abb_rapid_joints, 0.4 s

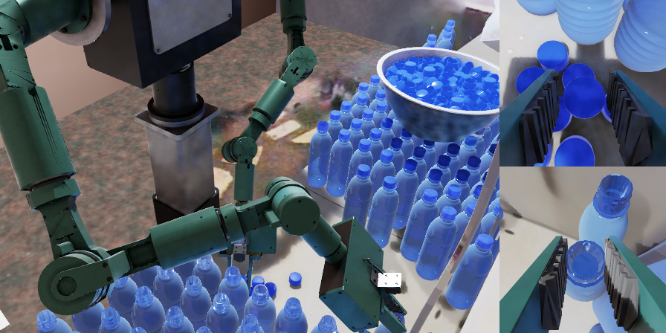R joints -52 64 47 -88 21 65 35, 628 -189 201, 63 23 -74, 35 -94 1, 24. L joints 47 115 15 -38 -12 34 -66, 309 -191 43, 35 -57 -74, -84 -54 1, 32. Torso joints 237. Base. Camera 697 -692 873, -46 64 -62, 81 58 0
T_ROB_R: MoveAbsJ [-51.6,63.9,47.5,-87.6,20.6,65.2,34.8], vmax, fine, tool0;
T_ROB_R: g_MoveTo 23.8;
T_ROB_L: MoveAbsJ [47.4,115.2,15.3,-37.6,-12.3,33.5,-65.9], vmax, fine, tool0;
T_ROB_L: g_MoveTo 31.6;
Set_torso [236.9];
Set_base [0.0,0.0,0.0];

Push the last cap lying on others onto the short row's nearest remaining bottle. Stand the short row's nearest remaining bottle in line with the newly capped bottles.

T_ROB_R: MoveAbsJ [-51.1,63.9,47.3,-88.3,21.6,67.0,35.0], vmax, fine, tool0;
T_ROB_R: g_MoveTo 20.6;
T_ROB_L: MoveAbsJ [45.4,114.0,16.1,-42.1,-13.5,36.1,-67.1], vmax, fine, tool0;
T_ROB_L: g_MoveTo 28.5;
Set_base [-0.2,0.2,0.0];
